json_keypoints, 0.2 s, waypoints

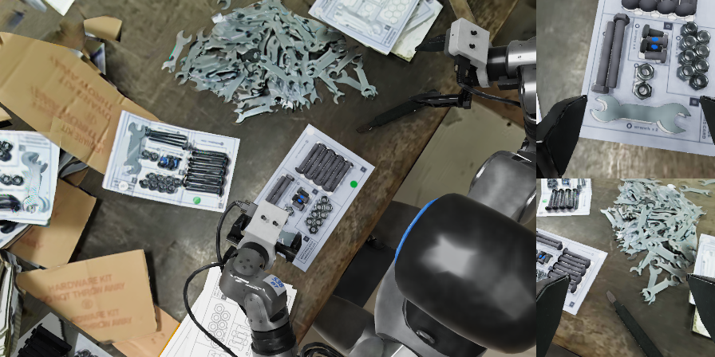R 163 -271 213, 74 35 -57, 39 -92 -6, 82. L 224 35 60, 3 -64 -77, -99 -12 6, 82. Camera 184 118 968, 11 -16 -98, -83 -56 0
{"right": {"points": [74.4, -313.4, 281.7, 143.5, -224.6, 216.0, 183.0, -318.2, 209.8]}, "left": {"points": [220.7, 111.6, 152.6, 173.8, 29.2, 63.1, 274.8, 41.0, 57.3]}}

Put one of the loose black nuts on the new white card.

{"left": {"points": [219.6, 92.5, 148.3, 167.5, 20.1, 53.3, 269.3, 20.6, 51.6]}}
